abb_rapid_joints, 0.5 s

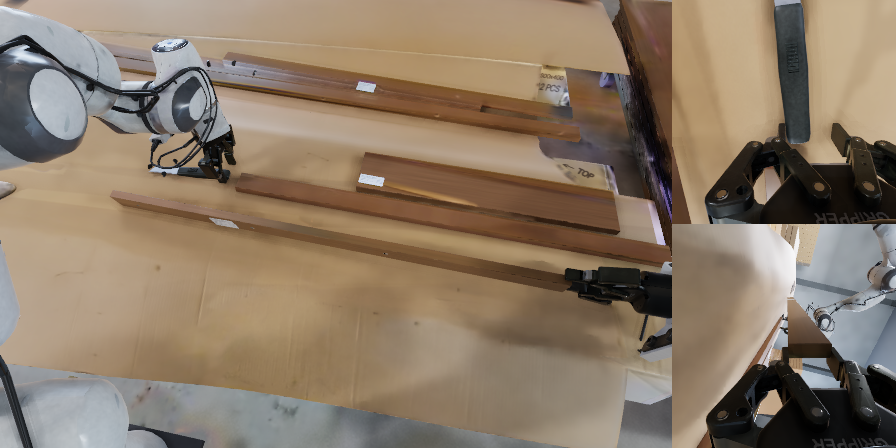R joints 85 -66 -122 -125 16 115 -53, 445 -352 113, 8 99 -12, -20 13 97, 49. L joints 21 44 -16 -98 8 140 94, 664 397 12, -1 -9 -100, 100 -3 0, 58. Camera 6 -20 812, 56 12 -82, 20 -98 -1
T_ROB_R: MoveAbsJ [85.5,-66.4,-121.8,-124.6,15.9,114.6,-52.7], vmax, fine, tool0;
T_ROB_R: g_MoveTo 48.6;
T_ROB_L: MoveAbsJ [21.0,43.8,-15.5,-98.1,8.2,139.6,94.3], vmax, fine, tool0;
T_ROB_L: g_MoveTo 57.8;

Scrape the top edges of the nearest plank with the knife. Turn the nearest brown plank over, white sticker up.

T_ROB_R: MoveAbsJ [86.8,-64.3,-121.5,-123.3,18.7,110.8,-44.0], vmax, fine, tool0;
T_ROB_R: g_MoveTo 8.7;
T_ROB_L: MoveAbsJ [-2.0,39.9,3.1,-103.3,32.3,140.1,66.7], vmax, fine, tool0;
T_ROB_L: g_MoveTo 58.2;
